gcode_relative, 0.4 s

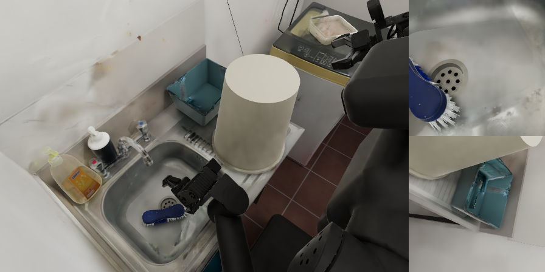R 261 -431 421, 75 32 -58, 40 -92 2, 107. L 428 185 115, 46 18 -87, -89 5 -46, 107. Camera 142 368 933, 37 -45 -81, -78 -63 -1

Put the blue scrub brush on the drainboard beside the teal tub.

T2 G91 G1 X-2.6 Y5.9 Z-4.1 A3.8 B1.1 C-1.4 S106.6
